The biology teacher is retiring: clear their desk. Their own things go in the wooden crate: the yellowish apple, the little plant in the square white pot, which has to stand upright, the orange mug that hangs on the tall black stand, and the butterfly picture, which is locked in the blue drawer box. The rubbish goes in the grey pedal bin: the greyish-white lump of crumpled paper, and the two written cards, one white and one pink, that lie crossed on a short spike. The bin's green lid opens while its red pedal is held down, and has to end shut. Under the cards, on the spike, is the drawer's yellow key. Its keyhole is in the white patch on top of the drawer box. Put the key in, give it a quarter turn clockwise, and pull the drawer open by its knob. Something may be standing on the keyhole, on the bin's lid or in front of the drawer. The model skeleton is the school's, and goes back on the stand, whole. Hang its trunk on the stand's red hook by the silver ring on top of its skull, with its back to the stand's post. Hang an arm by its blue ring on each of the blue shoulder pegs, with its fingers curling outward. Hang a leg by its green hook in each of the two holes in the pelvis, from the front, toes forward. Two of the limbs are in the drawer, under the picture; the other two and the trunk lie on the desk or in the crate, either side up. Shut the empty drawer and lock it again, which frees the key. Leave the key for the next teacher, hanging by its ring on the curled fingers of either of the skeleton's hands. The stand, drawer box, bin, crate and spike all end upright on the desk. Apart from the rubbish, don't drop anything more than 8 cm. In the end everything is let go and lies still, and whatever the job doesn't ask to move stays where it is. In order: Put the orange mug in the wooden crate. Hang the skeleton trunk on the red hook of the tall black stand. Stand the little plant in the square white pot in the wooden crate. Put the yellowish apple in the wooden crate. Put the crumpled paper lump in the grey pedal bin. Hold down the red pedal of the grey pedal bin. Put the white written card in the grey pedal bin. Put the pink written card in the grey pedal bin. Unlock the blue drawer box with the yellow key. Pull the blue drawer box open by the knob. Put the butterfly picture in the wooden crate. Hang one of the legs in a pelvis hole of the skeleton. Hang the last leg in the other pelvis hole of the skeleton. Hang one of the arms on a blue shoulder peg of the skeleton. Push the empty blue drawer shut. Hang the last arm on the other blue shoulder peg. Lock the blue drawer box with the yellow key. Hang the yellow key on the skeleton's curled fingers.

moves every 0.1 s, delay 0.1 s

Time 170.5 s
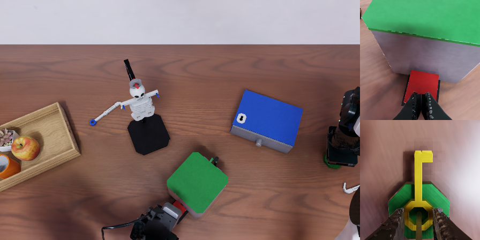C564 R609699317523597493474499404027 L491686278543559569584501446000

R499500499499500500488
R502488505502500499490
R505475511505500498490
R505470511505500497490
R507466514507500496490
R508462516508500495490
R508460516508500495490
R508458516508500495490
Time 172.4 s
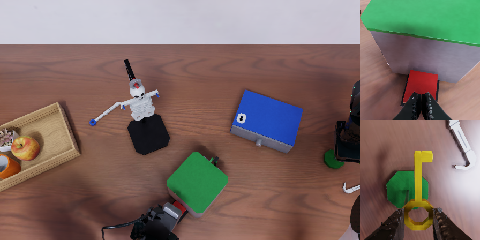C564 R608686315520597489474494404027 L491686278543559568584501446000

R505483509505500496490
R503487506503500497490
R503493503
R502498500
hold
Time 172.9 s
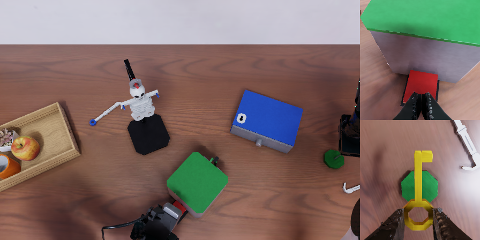C564 R609682318522597493474499404027 L491686278543559568584501446000

hold
hold
hold
hold
R486494494506495503490 L499484506496501493514
R473487488511489506490 L498468513492502485506
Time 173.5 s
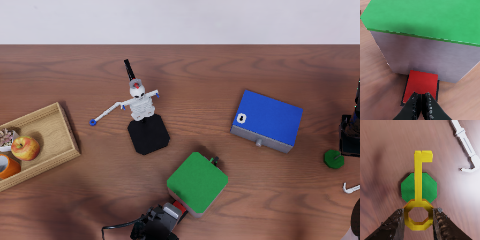C564 R609681317523597494474500404027 L491685278544559568584499446004

R454480481518481512490 L499464512489505482500
R441479481523474516490 L502472504487510484500
R430481479526468520490 L504482497484514487506
R424482479528464522490 L506483495484515487506
R419482480529462523490 L507479494483516484507
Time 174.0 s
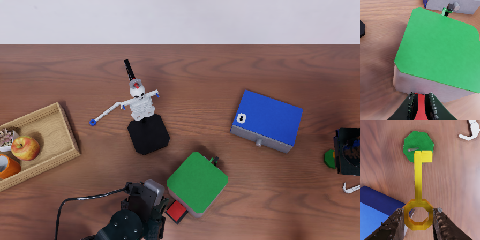C564 R591668308508594532498532405027 L488672286557556560581473448007

R417480481530461523490 L507477493483516483500
R413479481530459524490 L507475493482516482505
R411476481531458524490 L508474492482516481500
R410474480532457524490 L508475492481516481500
R409472477532456525490 L507475491481517480500
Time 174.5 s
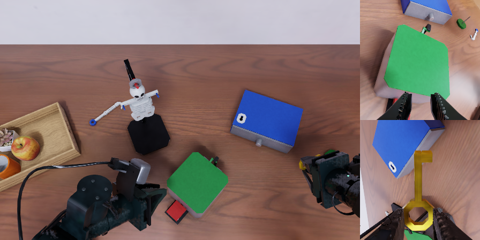C564 R562656300468570563524571434027 L488661288575551542566446448014

R412471473531457525490 L506473492481516479506
R416471470529459526490 L505471493480515479506
R430478471522465523490 L506462490474518474509
R443487472512471521490 L506453488469521468506
R453493475505475518490 L508458488472519470505
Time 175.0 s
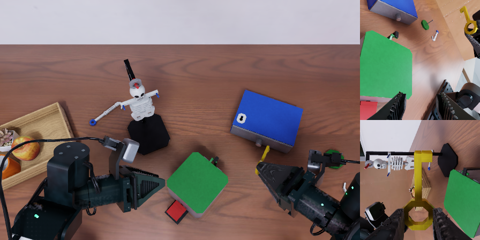C564 R533641292425524561526596493027 L489645290593531517535418456026

R458497478503477516490 L508467487476516476500
R462499480502479514490 L510474487478515481500
R464502481500481512490 L510477491478513485500
R466504483499482511490 L516478495479511488500
R467504485499483510490 L521480497479509492500
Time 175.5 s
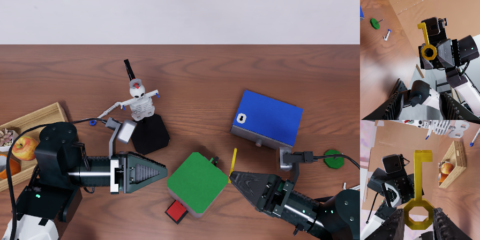C564 R518632286409501542509598519027 L494629290600507500506411454027

R470502487501484509490 L522495497477506497500
R472497487505485509490 L519505501479502500500
R482504493500491505490 L512506504486500501500
R491515498493495501490 L507505505490499501500
R497518501492498499490 L504505505493498501500
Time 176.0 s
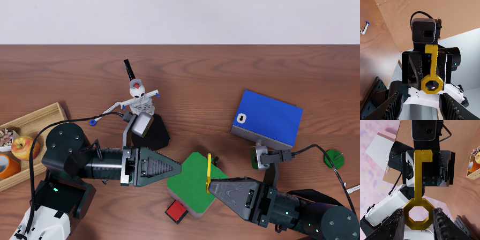C564 R510626282405488528497595531027 L499627289600505495503405468027

R497518501493498499490 L503505504494499501500
R497517501494498499490 L503505503495499501500
R497517500494498499490 L503505503496499501500
R498513499496499499490 L502504502496500501500
R499506499 L501503502
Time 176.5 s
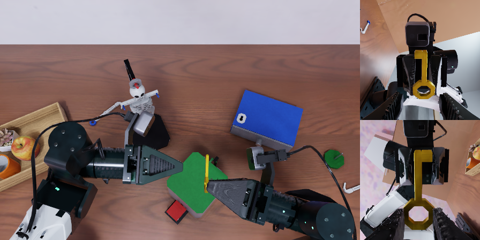C564 R509630283405490528497597526027 L500628290600505495503405470027

R499503499 L501502501
hold
hold
hold
hold
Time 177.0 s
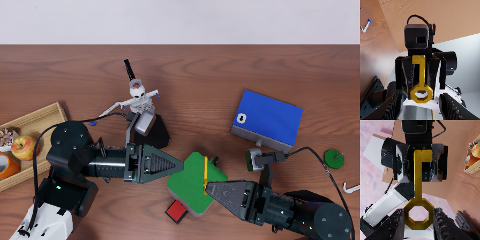C564 R509630282404490528497597525027 L500628290600505495504404472027

hold
L506500498
L511500497498501500500
L515500498
L516500501499498500500
L516499502
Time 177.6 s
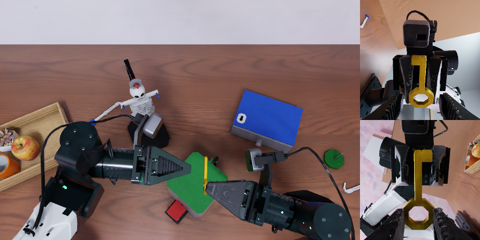C564 R509630282404490528497597525027 L505629288600506493504403475027

L515498504501497499500
L512498505501497499500
L510498504501497499500
L508497504501497499500
L506497503502497499500
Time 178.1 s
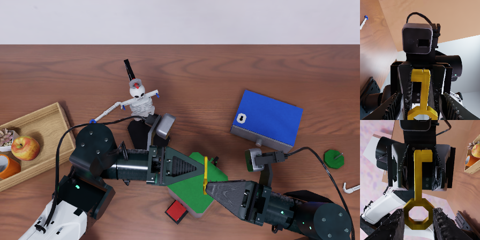C564 R509630282404490528497597525027 L510629289600506494504403475027

L503497503502498499500
L501498503503499499500
L501498502503499499500
L500498501
L500497501
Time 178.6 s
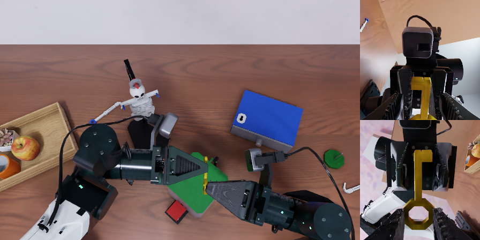C564 R509630282404490528497597525027 L511629289600506496504403474027

L500498501
hold
hold
hold
hold
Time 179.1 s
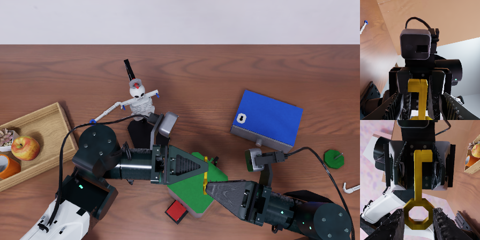C564 R509630282404490528497597525027 L511629289600505496504404473027

L500500500501500500474
L500500500500500500474
L500500500500500500492
hold
hold
